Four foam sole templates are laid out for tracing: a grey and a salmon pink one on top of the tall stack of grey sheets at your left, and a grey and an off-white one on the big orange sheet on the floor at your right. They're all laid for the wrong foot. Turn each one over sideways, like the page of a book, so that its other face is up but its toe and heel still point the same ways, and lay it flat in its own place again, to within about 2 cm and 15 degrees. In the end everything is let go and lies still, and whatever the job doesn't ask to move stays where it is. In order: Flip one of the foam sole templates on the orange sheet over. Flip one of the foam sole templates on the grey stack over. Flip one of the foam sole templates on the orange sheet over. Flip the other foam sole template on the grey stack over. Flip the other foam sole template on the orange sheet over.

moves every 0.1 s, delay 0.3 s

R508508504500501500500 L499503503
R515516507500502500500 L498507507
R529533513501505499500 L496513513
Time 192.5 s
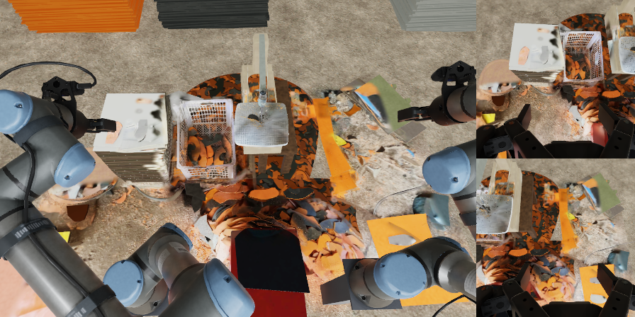C561 R619664373499588548600500501087 L397663365498587550600499505088

R536543516501507499500 L494516516
R545556517502509498500 L493522521501500500500
R547559517501510498500 L492526524
R547563514502512498500 L491531528502500500500
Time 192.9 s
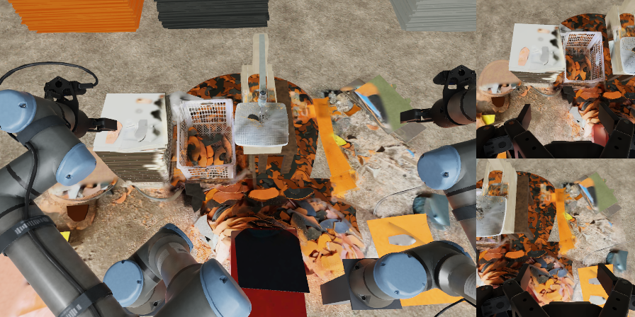C561 R630676377503587549600499495087 L395667370498587550600499505088

R546563513502513498500 L490532530502501500500
R543566509502514498500 L490533530503501500500
R543567507502514498500 L491533530
R541568504502515498500 L491534529503500500500
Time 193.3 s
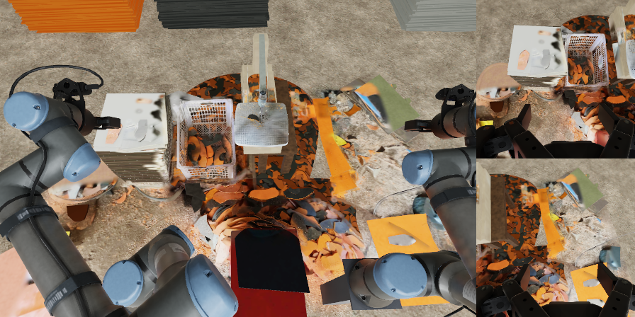C561 R644695382511586550598497482087 L392676378498585552600499505088

R540568502503516498500 L490535529
R537569500503517497500 L490536528503500500500
R536570498503517497500 L491535528
R535571496502517497500 L491535528503501500500
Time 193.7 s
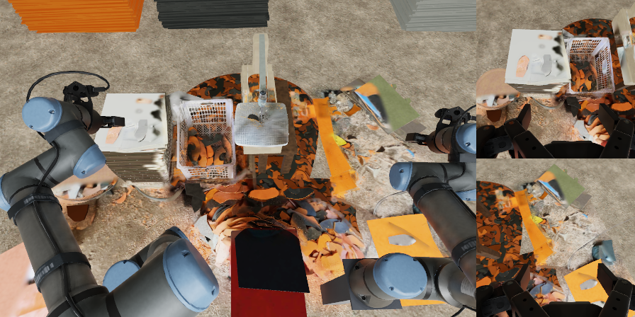C561 R659719384523584549593496464087 L389689389498584555600500504088

R534572494502517498500 L492535528
R532572492503518497500 L491536527503501500500
R530573491503518497500 L492536527503500500500
R528573489503518497500 L491537526503500500500
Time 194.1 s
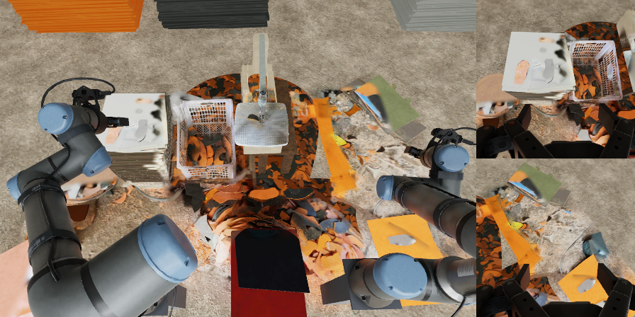C561 R673748383538581545582494443087 L385703401499582558600500503088

R527573488502518498500 L493537526503500500500
R525573485503518497500 L492537526503501500500
R524573485503518497500 L492537526503501500500
R522574483503518497500 L492538525503501500500
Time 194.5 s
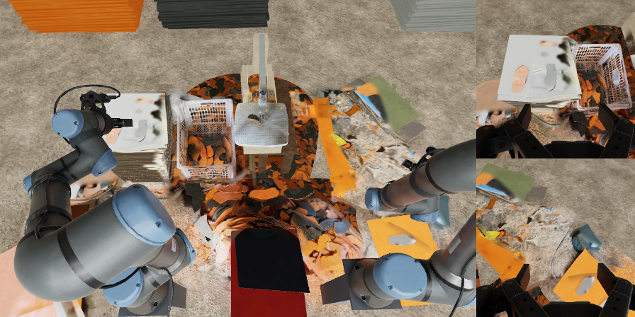C561 R682771379549578539569494427087 L382714409498580560600500503088

R521573484503517498500 L493538525
R520574481503517497500 L493538525503500500500
R519574480503517497500 L493538525
R517575478503517497500 L492539523503500500500
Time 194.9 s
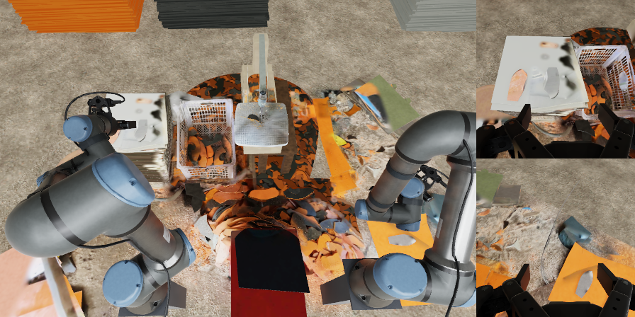C561 R691801373560574529548495412087 L379729419499577564600500502088

R515574478503516498500 L492539523503501500500
R513574476503515498500 L492540522503501500500
R512574476502515498500 L493540522503501500500
R510574474502514498500 L494540521
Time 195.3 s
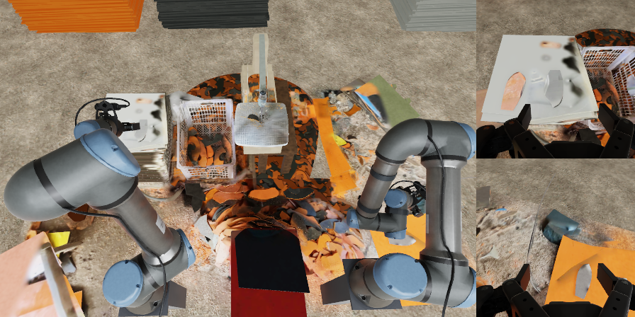C561 R697824366567571520531497405087 L376742427499575566600500502088

R509574473502514498500 L494540521502500500500
R507574472502512498500 L495538519
R505574472502511498500 L495536516502500500500
R503569473501508498500 L496530512
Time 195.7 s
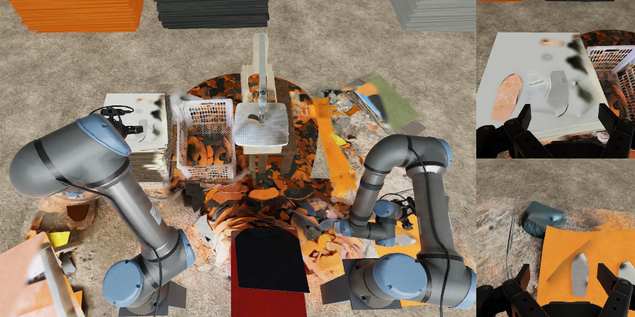C561 R700851358571569509513499401087 L374756434499573568600500501088

R502564474501506499500 L497525510
R501547480 L497517507
R500534485 L499513505
R499516493 L499507503
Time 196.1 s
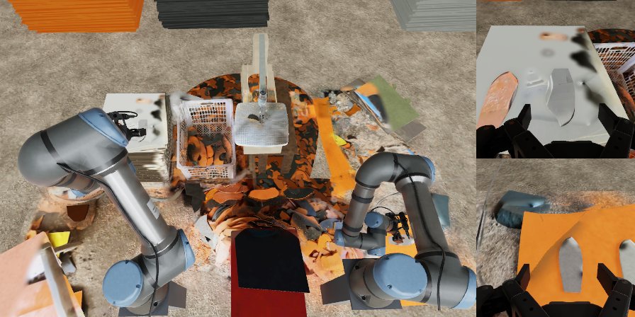C561 R702876348574568502502501400087 L372767439499572570600500501088

R500507497 L500503502
hold
hold
hold
